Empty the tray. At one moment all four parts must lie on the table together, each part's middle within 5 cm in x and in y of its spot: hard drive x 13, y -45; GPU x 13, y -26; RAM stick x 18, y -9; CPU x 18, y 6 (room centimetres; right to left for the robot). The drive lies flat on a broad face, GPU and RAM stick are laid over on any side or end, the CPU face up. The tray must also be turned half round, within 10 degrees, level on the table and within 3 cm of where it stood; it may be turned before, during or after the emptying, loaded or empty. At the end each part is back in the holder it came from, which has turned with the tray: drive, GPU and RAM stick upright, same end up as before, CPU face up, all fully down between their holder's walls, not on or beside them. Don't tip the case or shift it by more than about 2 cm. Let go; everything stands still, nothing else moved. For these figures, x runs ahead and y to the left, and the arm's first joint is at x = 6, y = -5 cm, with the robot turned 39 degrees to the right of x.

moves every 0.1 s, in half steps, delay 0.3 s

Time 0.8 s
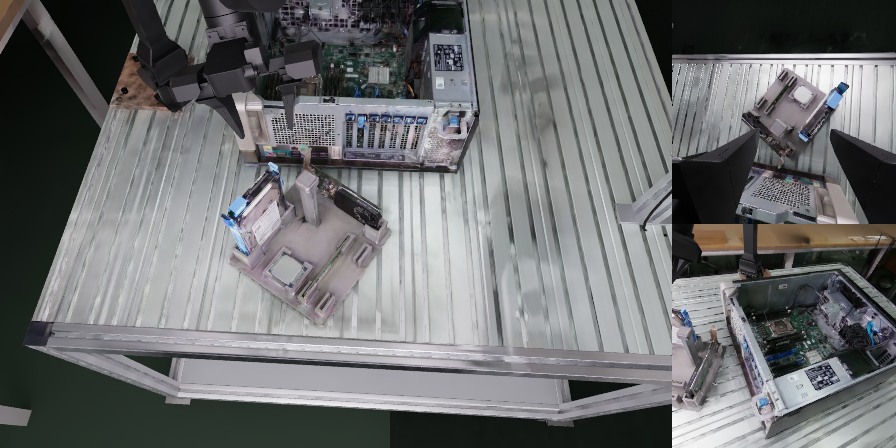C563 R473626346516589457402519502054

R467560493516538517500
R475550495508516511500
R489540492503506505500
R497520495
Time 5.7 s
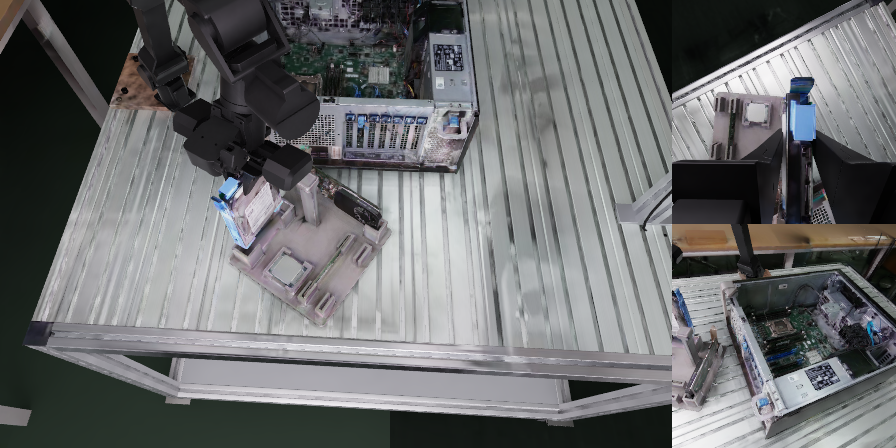C563 R462640335482594470412498548020

R452506487490426507490
R445512482484426504490
R443520482480426506490
R447524485478428509490
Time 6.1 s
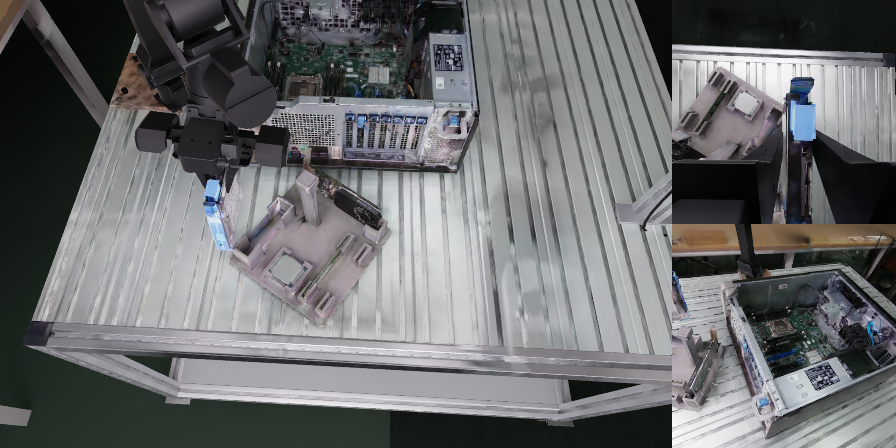C563 R454639333490593464401489501020

R448526487473430514490
R448526487469432519490
R450526486463434524490
R450528486460438528490
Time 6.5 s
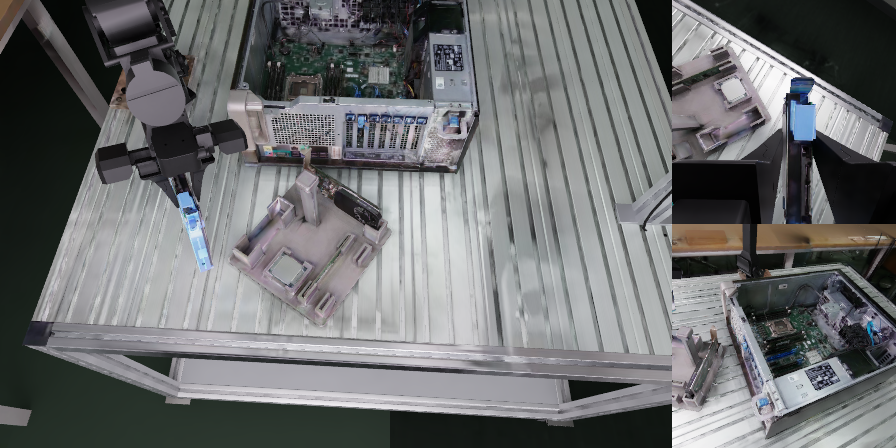C563 R442644330507588452413482454020

R451528488458442531490
R451528488456446532490
R451530489453450536490
R452530491452454537490
